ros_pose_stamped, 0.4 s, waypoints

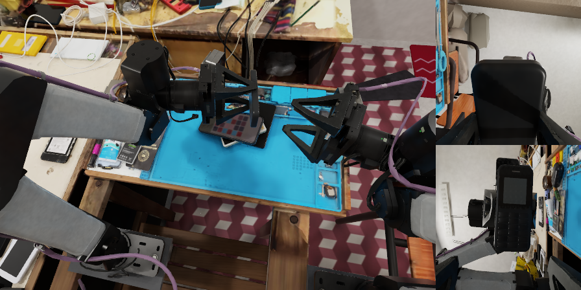R 264 -67 200, 30 95 -2, -6 0 -100, 72. L 311 16 186, 15 -99 -6, 11 -4 99, 45. Camera 51 -2 560, 37 14 -92, 17 -98 -8
right_pose: {position: {x: 0.2644, y: -0.0670, z: 0.2001}, orientation: {x: -0.702, y: 0.129, z: -0.087, w: 0.695}}
right_gripper: {position: 0.0721}
left_pose: {position: {x: 0.3106, y: 0.0164, z: 0.1856}, orientation: {x: 0.722, y: 0.093, z: 0.016, w: 0.685}}
left_gripper: {position: 0.0453}

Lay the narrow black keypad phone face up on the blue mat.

right_pose: {position: {x: 0.2663, y: -0.0656, z: 0.2063}, orientation: {x: -0.699, y: 0.114, z: -0.097, w: 0.700}}
right_gripper: {position: 0.0718}
left_pose: {position: {x: 0.3117, y: 0.0162, z: 0.2077}, orientation: {x: 0.709, y: 0.055, z: 0.038, w: 0.702}}
left_gripper: {position: 0.0326}
